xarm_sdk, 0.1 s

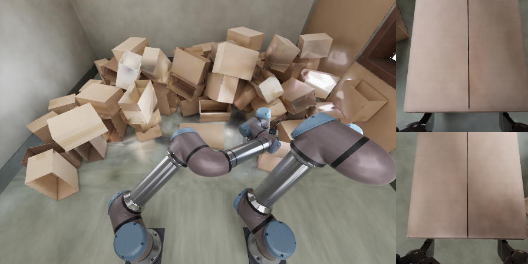R 443 -670 146, 7 20 -98, 94 -35 0, 87. L 543 -400 140, -8 -19 -98, -93 35 0, 88. Camera -100 6 1046, 66 2 -75, -1 -100 -3
right.set_servo_cartesian([442.6, -670.1, 145.6, -179.9, -12.0, 69.5])
right.set_gripper_position(846)
left.set_servo_cartesian([543.1, -400.2, 140.0, 179.8, -11.8, -110.7])
left.set_gripper_position(850)

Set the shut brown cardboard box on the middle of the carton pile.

right.set_servo_cartesian([443.8, -666.2, 143.8, -179.8, -12.1, 69.5])
left.set_servo_cartesian([541.9, -404.4, 141.1, 179.9, -11.9, -110.8])
